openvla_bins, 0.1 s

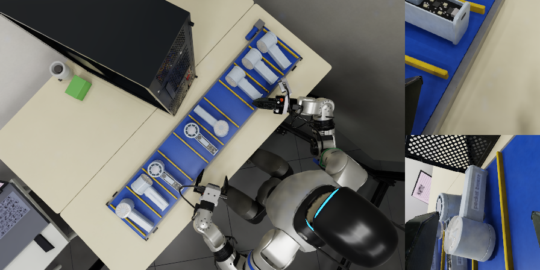R 189 -116 766, -96 -13 26, 29 -29 91, 58. L 44 147 792, 25 -81 53, 96 29 0, 82. Camera 867, 0 -6 -100

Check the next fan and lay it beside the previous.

113 128 127 146 148 115 182 128 128 128 128 128 128 255
